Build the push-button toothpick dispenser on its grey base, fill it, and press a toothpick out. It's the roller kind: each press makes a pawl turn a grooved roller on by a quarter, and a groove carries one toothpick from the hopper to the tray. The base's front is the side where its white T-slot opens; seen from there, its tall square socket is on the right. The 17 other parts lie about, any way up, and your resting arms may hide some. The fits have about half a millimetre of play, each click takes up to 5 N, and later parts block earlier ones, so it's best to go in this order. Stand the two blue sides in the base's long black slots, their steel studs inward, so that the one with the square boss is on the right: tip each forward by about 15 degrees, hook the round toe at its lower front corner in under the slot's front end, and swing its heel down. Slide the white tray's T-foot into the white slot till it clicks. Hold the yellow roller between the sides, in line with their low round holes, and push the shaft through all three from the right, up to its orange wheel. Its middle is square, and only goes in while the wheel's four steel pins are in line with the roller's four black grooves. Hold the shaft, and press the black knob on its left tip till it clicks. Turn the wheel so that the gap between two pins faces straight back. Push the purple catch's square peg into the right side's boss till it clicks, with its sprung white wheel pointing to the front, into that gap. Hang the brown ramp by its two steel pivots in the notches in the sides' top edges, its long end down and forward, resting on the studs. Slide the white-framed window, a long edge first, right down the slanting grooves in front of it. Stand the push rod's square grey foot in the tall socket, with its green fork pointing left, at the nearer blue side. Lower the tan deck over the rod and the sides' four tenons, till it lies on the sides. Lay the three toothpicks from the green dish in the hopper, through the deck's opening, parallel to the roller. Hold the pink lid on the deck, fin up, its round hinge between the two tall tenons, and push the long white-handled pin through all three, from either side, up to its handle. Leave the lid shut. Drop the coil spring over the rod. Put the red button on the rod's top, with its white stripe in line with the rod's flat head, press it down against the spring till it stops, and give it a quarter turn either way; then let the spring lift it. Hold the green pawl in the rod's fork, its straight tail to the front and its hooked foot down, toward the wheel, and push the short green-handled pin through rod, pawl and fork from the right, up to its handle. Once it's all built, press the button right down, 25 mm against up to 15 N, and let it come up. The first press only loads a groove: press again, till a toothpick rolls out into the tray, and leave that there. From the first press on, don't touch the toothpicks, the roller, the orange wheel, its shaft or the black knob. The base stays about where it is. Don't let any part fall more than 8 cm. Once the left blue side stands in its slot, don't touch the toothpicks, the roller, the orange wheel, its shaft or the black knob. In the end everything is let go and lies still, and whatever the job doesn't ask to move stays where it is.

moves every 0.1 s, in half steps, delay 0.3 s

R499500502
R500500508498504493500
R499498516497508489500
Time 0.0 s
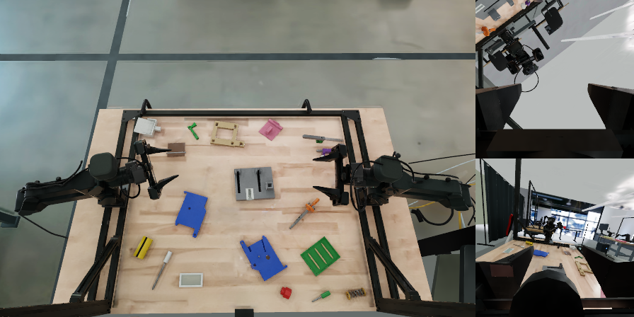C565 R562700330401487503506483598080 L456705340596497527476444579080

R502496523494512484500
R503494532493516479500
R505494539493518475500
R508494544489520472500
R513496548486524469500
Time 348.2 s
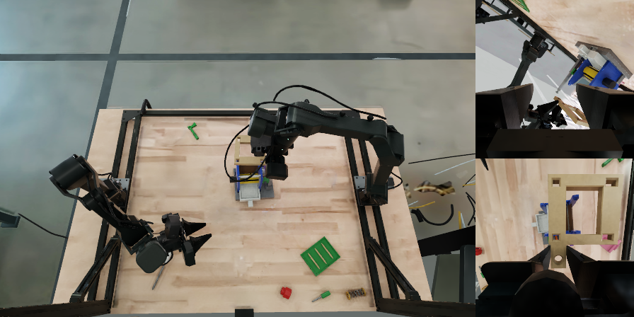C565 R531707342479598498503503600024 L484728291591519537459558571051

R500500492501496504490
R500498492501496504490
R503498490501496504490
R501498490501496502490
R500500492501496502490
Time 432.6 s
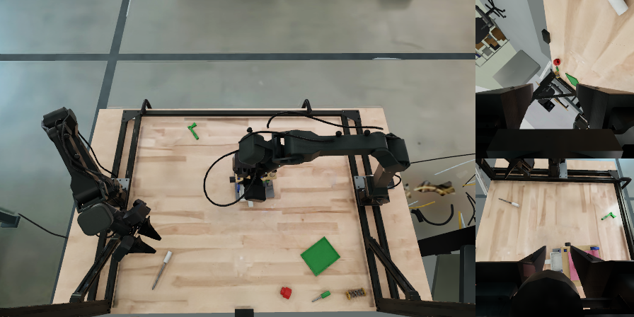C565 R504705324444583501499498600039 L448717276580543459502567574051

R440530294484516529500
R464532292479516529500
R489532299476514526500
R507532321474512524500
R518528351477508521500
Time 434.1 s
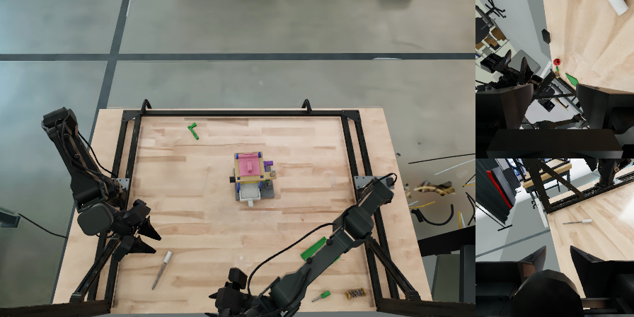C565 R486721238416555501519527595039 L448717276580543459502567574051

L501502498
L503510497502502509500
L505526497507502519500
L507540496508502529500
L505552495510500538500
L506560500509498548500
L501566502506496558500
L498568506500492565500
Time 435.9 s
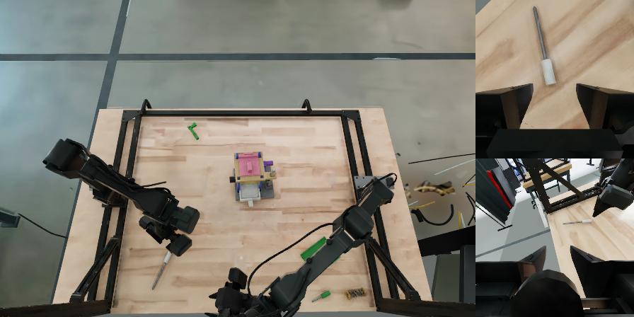C565 R486721238416555501519527595039 L446747279493589454419522555051

L508500500491486518500
L504500501496494507500
hold
hold
hold
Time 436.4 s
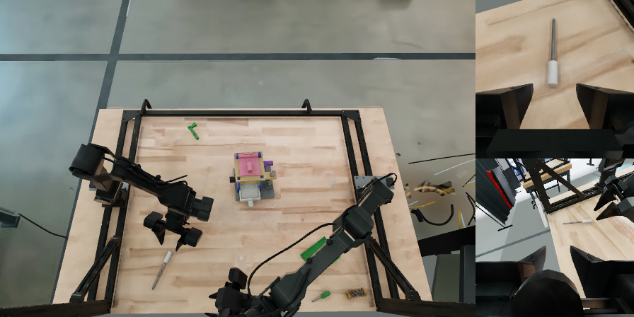C565 R486721238416555501519527595039 L449747279477575438406500535051

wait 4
L498506493500502500480
L496512491500502500480
L495516490500502500487
L495516490
L494518486
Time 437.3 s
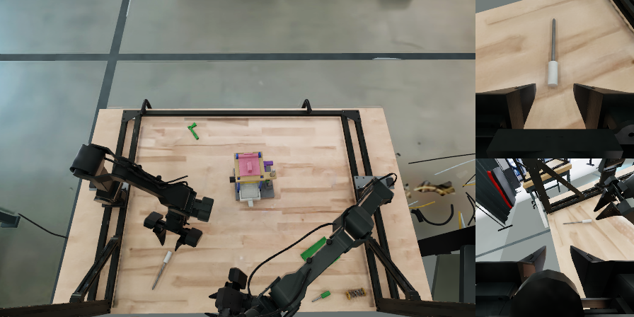C565 R486721238416555501519527595039 L449748278477575438406500535039

L494518486
L495512488
L496510491
L494510492
L496510493
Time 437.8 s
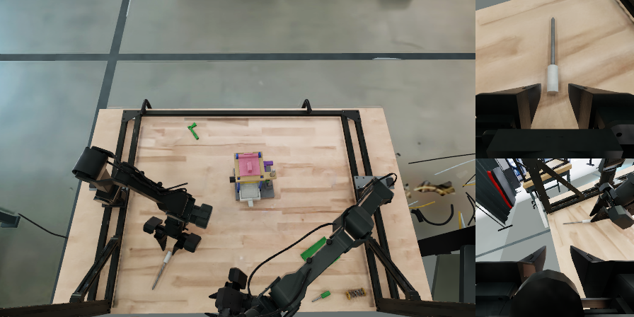C565 R486721238416555501519527595039 L448751275477575438407500536032

L496510493
L497508495
L495508495
L495508495
L497506495
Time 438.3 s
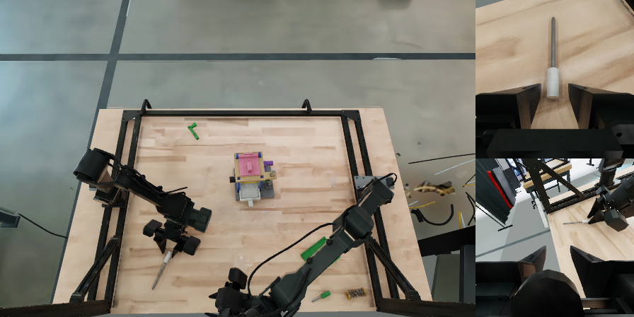C565 R486721238416554501519527595039 L447754273477575438407500536032

hold
hold
L500500500500502500468
L499500502500502500468
L499502502499500502480
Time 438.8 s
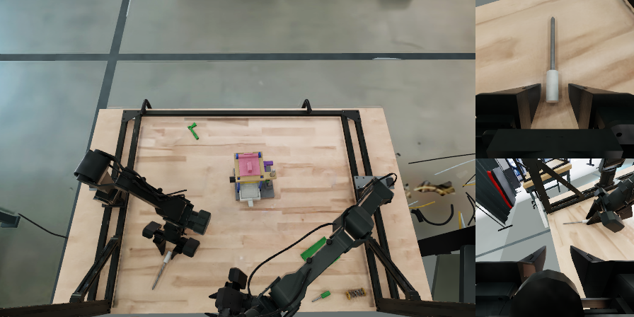C565 R486721238416554501519527595039 L446755272477575438407500536032

L500502500500500500487
L498500499500500500487
L498500499500500500487
hold
hold
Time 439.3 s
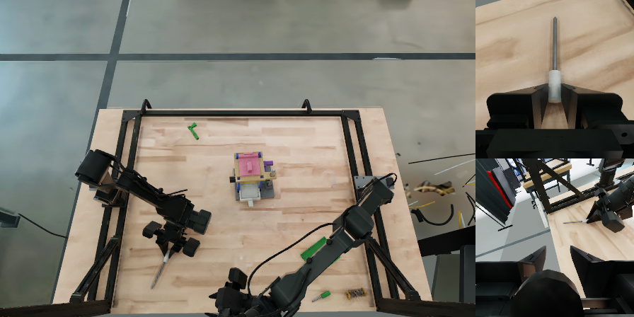C565 R486721238416554501519527595039 L446755272476574438407500536013

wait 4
L500486500
L499472502
L502478501
L502490499
L504496499
L504496499
L502498499
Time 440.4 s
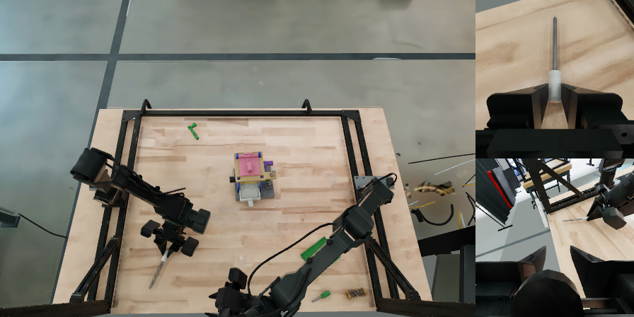C565 R486721238416554501519527595039 L446752272476575438407499536013

L502498499
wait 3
L505496504502498499490
L513486518505488497490
L525472536509474496490
L532460557514458496490
L535450574518446495490
L533444588519436493490
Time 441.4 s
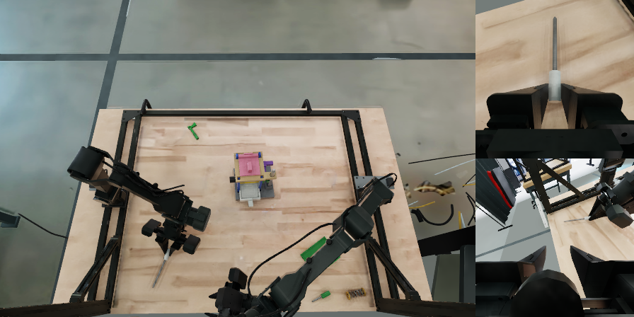C565 R486721238416554501519527595039 L449750275481576438405501531013

L528440599519428491490
L515440606517424490490
L502442609515422490490
L493448606512422489490
L485454598510424488490
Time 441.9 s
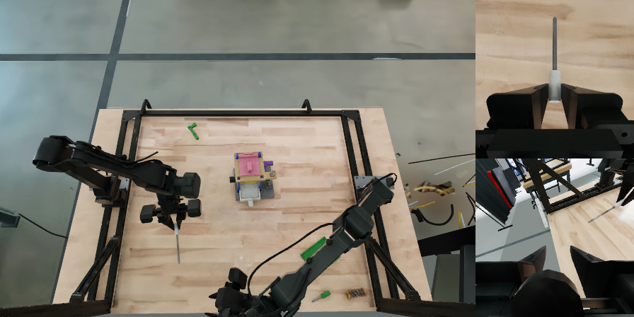C565 R486721238416554501519527595039 L457736295516585450402506480013

L480460586508432488490
L476468570505442489490
L479478550503456490490
L485488529502474494490
L495496511501490498490
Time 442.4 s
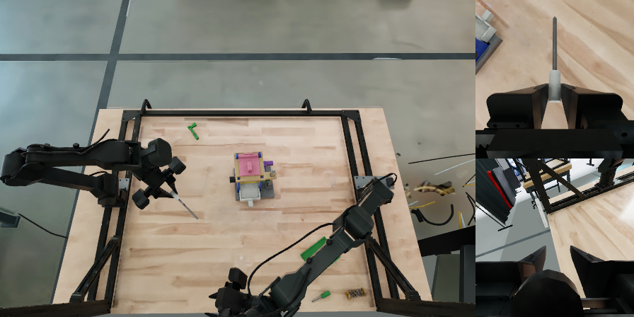C565 R486721238416554501519527595039 L455724320548585480435519427013

hold
hold
hold
hold
L507500506501496498490
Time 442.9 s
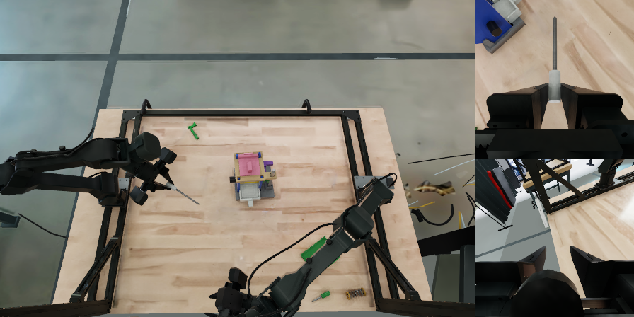C565 R486721238416554501519527595039 L453722325553584489448522418013

L523500521502486494490
L544500542502472492490
L560498559501460488490
L569496572501452484490
L570494576498450479490
L564494574498452477490
L554494567498456479490
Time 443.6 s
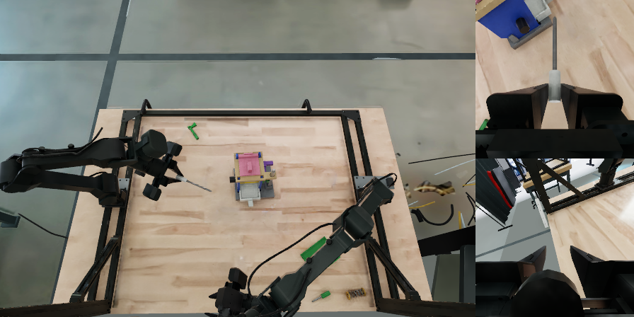C565 R486721238416554501519527595039 L462721334560580502468526409013

L539494553497466482490
L524498534497478489490
L510498515499492496490
hold
hold
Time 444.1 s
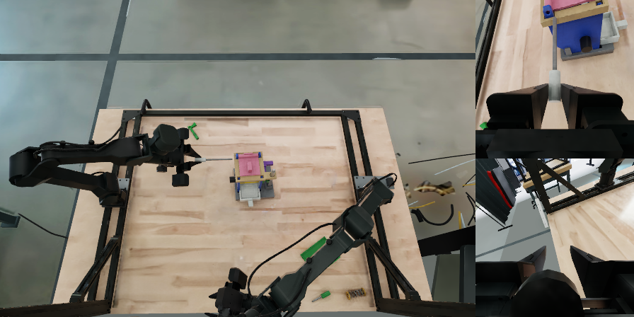C565 R486721238416554501519527595039 L475720351568569524507527404013

hold
hold
R504494501499500502473
R508488502499500502473
R512486503500500500483
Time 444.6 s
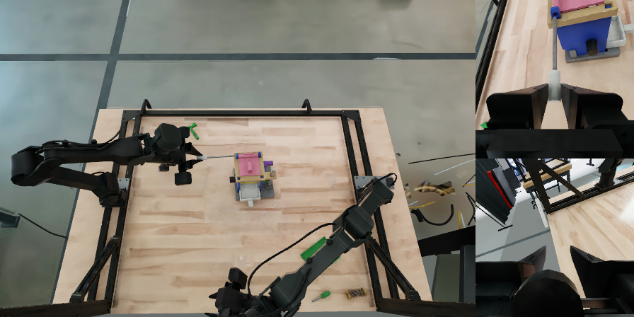C565 R486721238416554501519527595039 L476720352568569526509527404013

R512484503
R507490504
hold
hold
hold
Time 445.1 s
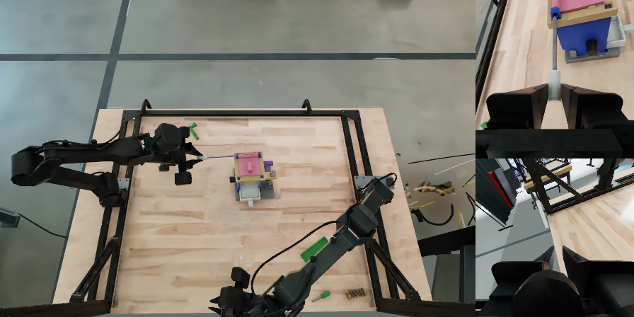C565 R488718239416554501518527595012 L476720352568569526509527404013

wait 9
R496498515499502498500
R483494566498510491500
R477490633497520482500
R479486696495530476500
R496486738490540468500
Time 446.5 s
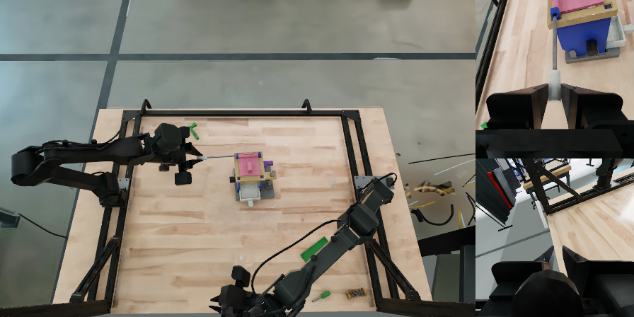C565 R488718241417555502520527594012 L476720352568569526509527404013

R530484760486546463500
R566484764482550462500
R599486749477554464500
R625488719476554466500
R636488678475550470500
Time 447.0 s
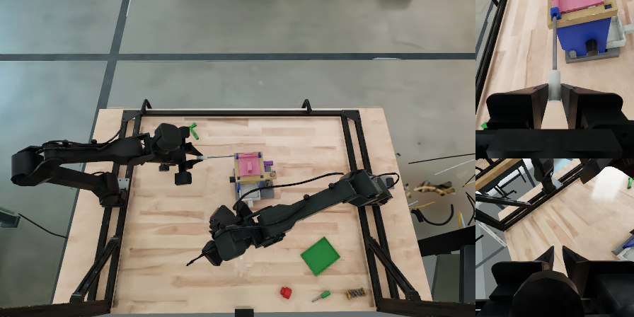C565 R489713295437575521556524579012 L476720352568569526509527404013

R630492633478544475500
R605494590480536482500
R565496548488522490500
R526498518495508496500
R506500502
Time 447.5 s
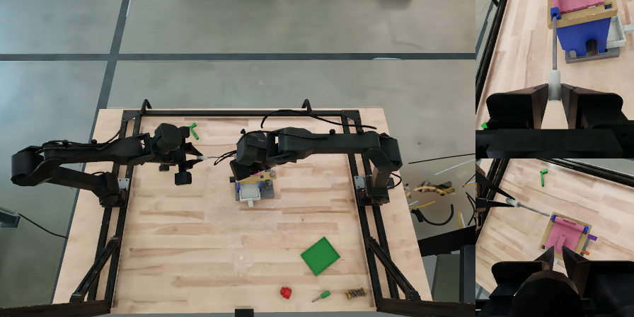C565 R518709342470592525589517542012 L476720352568569526509527404013

hold
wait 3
R498524501
R496566501
R498578499
R500546500
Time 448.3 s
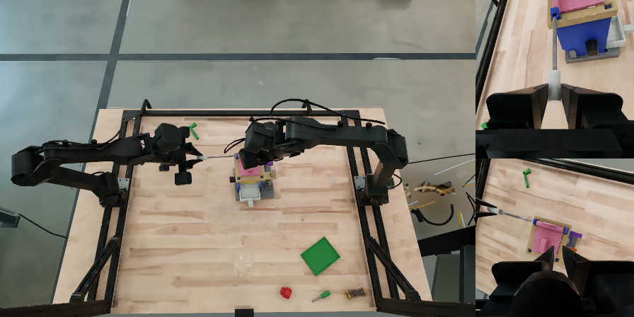C565 R524708346474594523592516536012 L476720352568569526509527404013

R500510500
hold
hold
hold
hold
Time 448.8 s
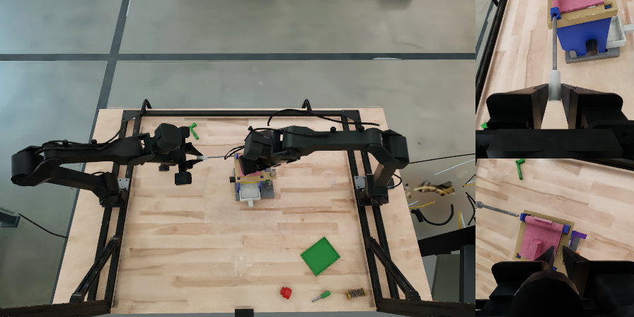C565 R524719346474594523592516536012 L476720352568569526509527404013

R500504500
R500508500
R500510500
R500508500
R500508500
R501510498
R499510498
R500508500
R502508499
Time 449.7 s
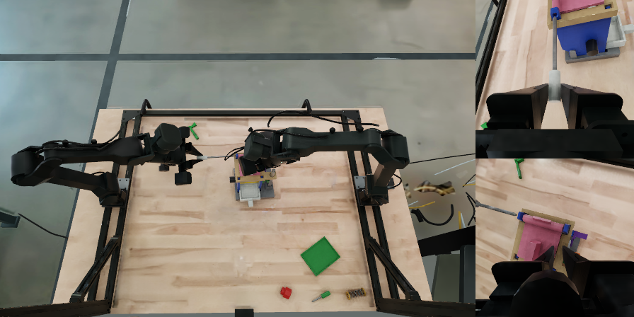C565 R524721346474594523592517536012 L476720352568569526509527404013

R502508501
R502508501
R502506501
R502508499
R502508499
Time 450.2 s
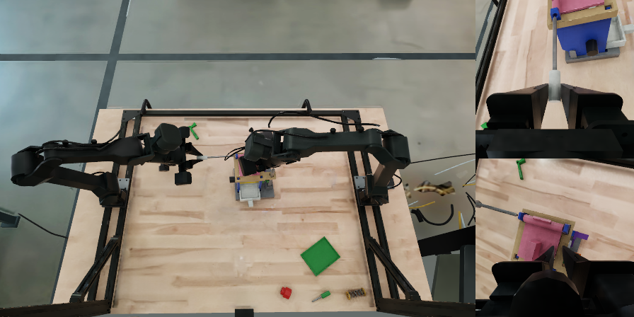C565 R523721346473593524592518536012 L476720352568569526509527404013

R502508499
R502508501
R502508499
R502508499
R502508501
R502506501
R502508499
R502508499 L506500500
R502508499 L511504499499498502490
R502508499 L515502498
R502506501 L515500500
R502508499 L510498501
R502506499 L508498500
R502508501 L508500500
R502508501 L510500503
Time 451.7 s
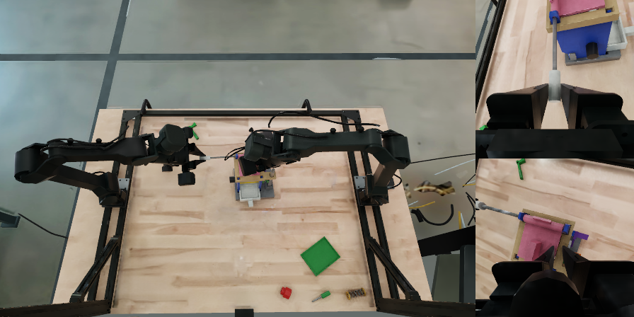C565 R523721346473593524592518536012 L479721352567570526510527404013

R502506499 L510500501
R502506499 L510500501
R502508499 L510500501
R502508501 L508500500
R502508501
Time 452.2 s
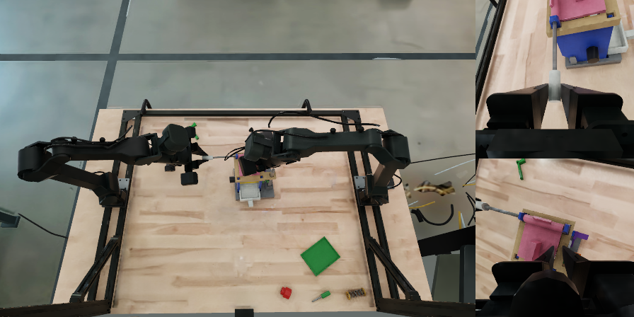C565 R523721346473593524592518536012 L481721352567570526510527404013

R502508499
R502506499
R502508501
R501508498
R502508501
R502506499
R502506501
R501508498
R502506501
R502506501
R502508501
R502506499
R502506499 L518498503
R502508499 L536500504
R502508501 L545500504
R502508499 L547498503
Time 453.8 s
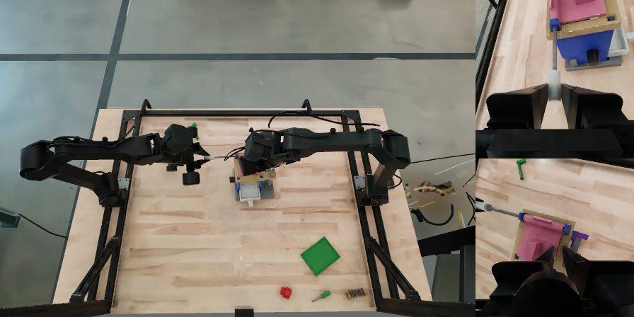C565 R523721346473593524592518536012 L483721352567570526510527404013

R502506501 L543500502
R502506501 L538498505
R502506501 L530500502
R502506501 L516500501
R502506499 L513500499
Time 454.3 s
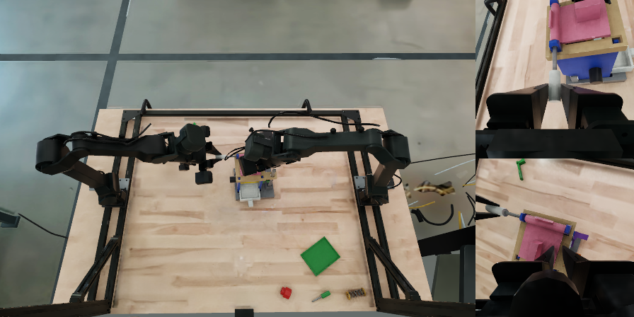C565 R523721346473593524592517536012 L493721353567570527510527404014

R502506499 L514500502
R502506501 L516500502
R501506498 L512502501
R502506499 L508500500
R502506501 L508500500
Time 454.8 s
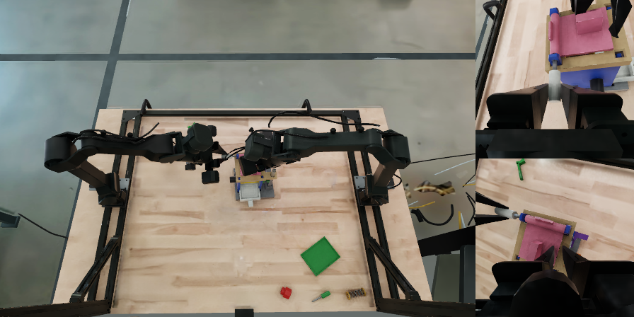C565 R523721346473593524592517536012 L498721354567570527509527404013

R500506500 L510500501
R501506498 L511500499
R501506498 L509500498
R502506501 L506500502
R501506498
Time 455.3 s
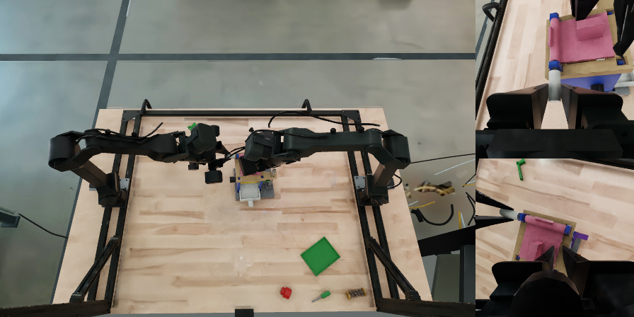C565 R523721346473593524592517536012 L500721354567570527510527404013

R501506498
R502506501
R502506501
R502506499
R502506499
R501506498
R501506498
R502506501
R501506498
R501506498
R502506501
R502498499 L498500499501500498514
R505492497 L498500499501500498510
R505488497 L500500500500500500508
R501486498
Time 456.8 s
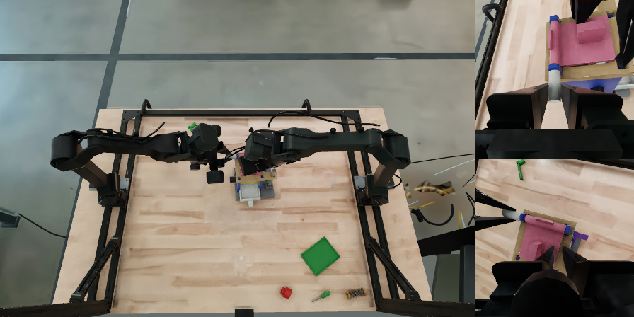C565 R523721346473593524592517536012 L501721354567570527510527404014

R498488499 L496496499
R499490502 L492494498
R500492500 L493492496
R500492500 L493494496
R500492500 L492494500
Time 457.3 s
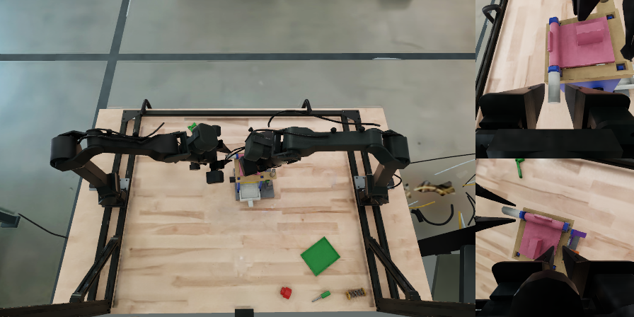C565 R524720345475594523592516536012 L501720354567569526510527404023

R499492502 L490494497
R500492500 L490494497
R500492500 L492496498
R500492500 L492494498
R500490500 L492494498
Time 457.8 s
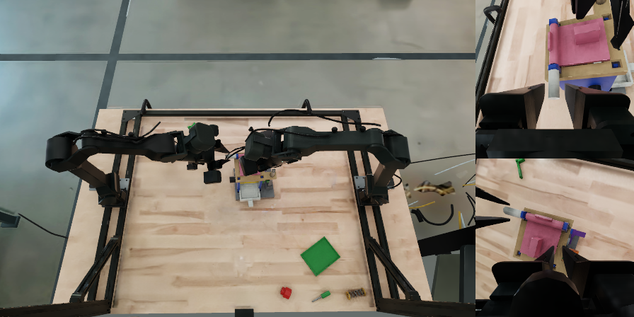C565 R524719345475594523592516536012 L499718353567569526509527404023

R500490500 L492494498
R500492500 L492494498
R499494502 L492496498
R498494501 L496498499
R498494499
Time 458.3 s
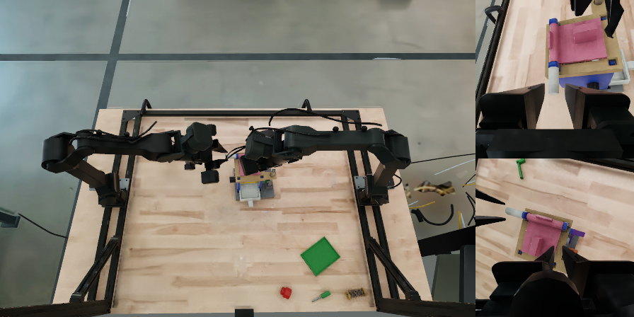C565 R525717345475594523592516536012 L497717352567569526509527404023

hold
hold
hold
hold
hold
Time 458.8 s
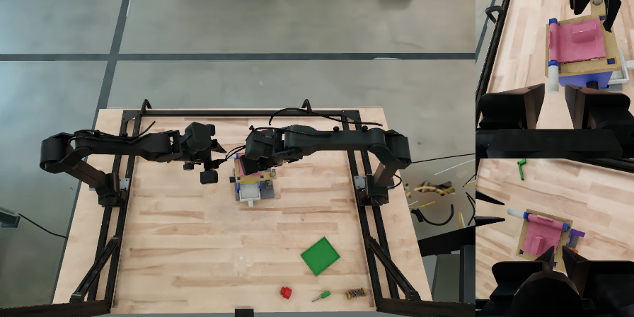C565 R524717345474594523592516536012 L497716352567569526509527404023

R504490499500500500527
R507478496500500500527
R508472494500500500517
R509472492
R510472495
R510472495
R508476494
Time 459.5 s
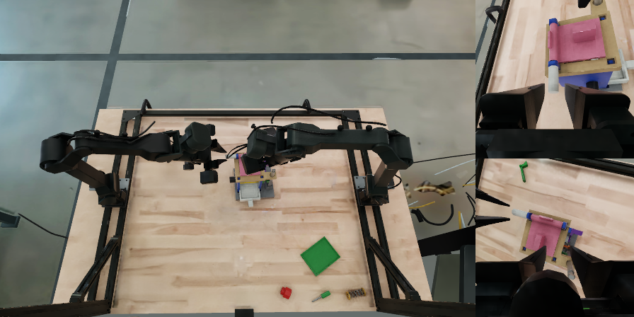C565 R525713344474594523592516536038 L497716352567569526509527404023

R508476494
R507474496
R510472495
R510472493
R508472494
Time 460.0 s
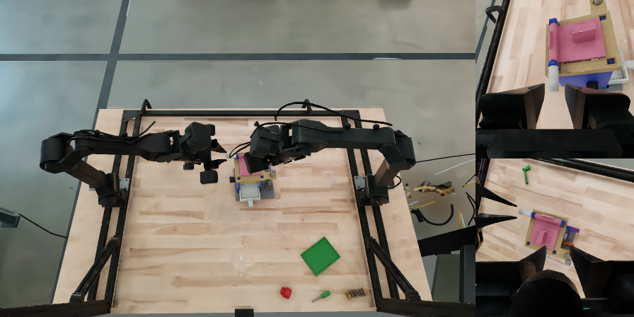C565 R527707342474594523592516536038 L497716352567569526509527404023

R508472494
R508476494
R505488497
R502496501
hold
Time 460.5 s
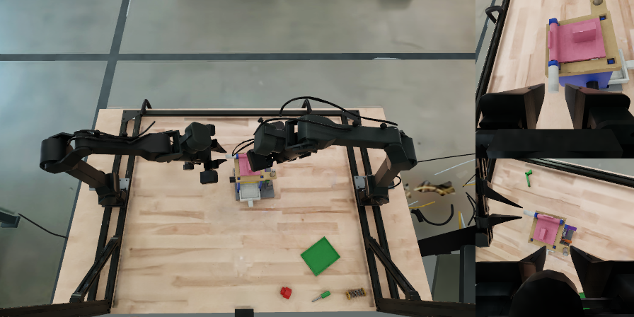C565 R529699341474594523592516536038 L497716352567569526509527404023

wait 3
R498504491498498499500
R495514467497490497500
R493528431496478493500
R494542398493466488500
R502552370492456485500
R515562344490448483500
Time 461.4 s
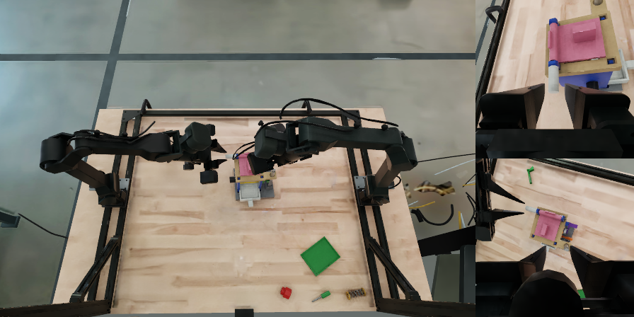C565 R529699336474594521590516540038 L497716352567569526509527404023

R535570327491442479500
R558574319493438475500
R583576318493436475500
R607578323493434473500
R627576339495434474500
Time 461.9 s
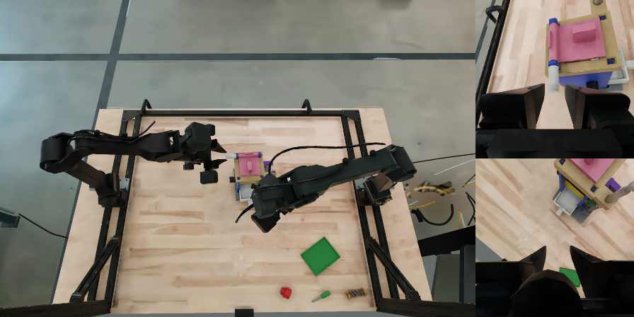C565 R534714300483598505568508573038 L497716352567569526509527404023

R642570360497436474500
R652568383501440473500
R654562407503444476500
R646554432502448478500
R630544452503456482500
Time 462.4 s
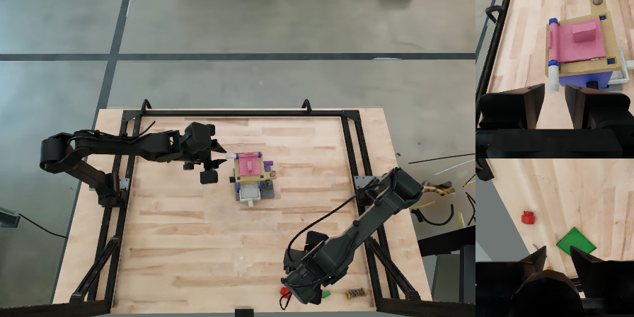C565 R565732260506600497520501598038 L497716352567569526509527404023

R609536469504464485500
R582526482503474488500
R546516492502486494500
R520508497501494498500
R504502501
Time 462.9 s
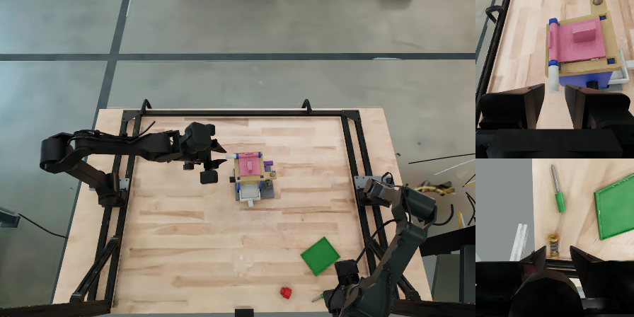C565 R597743247522597505482499598038 L497716352567569526509527404023

hold
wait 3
R502508501
R504516501
R504514499
R504514499
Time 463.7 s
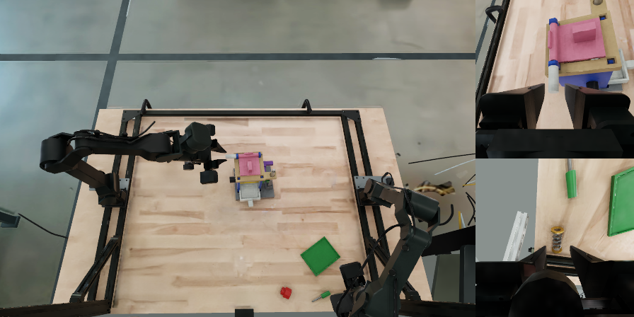C565 R601744247523597507477499597038 L497716352567569526509527404023

R504514501
R504516501
R502510501
R502508501
R501510502
